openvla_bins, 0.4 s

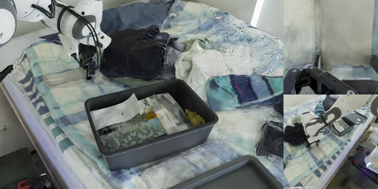R -247 -96 1101, -22 72 66, -45 -67 58, 88. Camera 672, 0 -77 -63

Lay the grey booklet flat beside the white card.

140 95 91 124 150 143 255
